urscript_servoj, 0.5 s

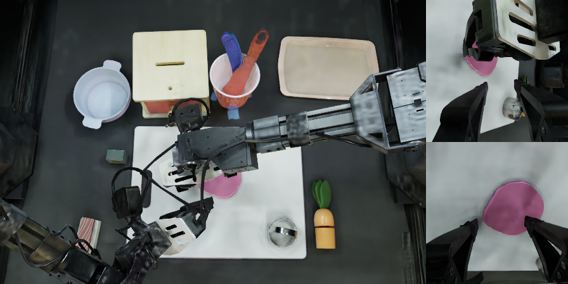R joints 5 34 -12 -1 73 80, -46 1 35, 2 -11 -99, 27 -96 11, 60. L joints -37 26 12 -115 -70 -12, -109 10 88, 66 -54 -53, 15 -59 79, 35. Camera -192 -12 826, 27 1 -96, 1 -100 0
servoj([0.0811, 0.5920, -0.2035, -0.0137, 1.2797, 1.4040]) # right
rq_move(4) # right
servoj([-0.6380, 0.4562, 0.2124, -2.0060, -1.2175, -0.2130]) # left
rq_move(108) # left

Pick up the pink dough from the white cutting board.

servoj([0.0847, 0.6042, -0.2144, -0.0137, 1.2892, 1.4156]) # right
rq_move(0) # right
servoj([-0.6599, 0.4704, 0.2053, -2.0121, -1.2169, -0.2109]) # left
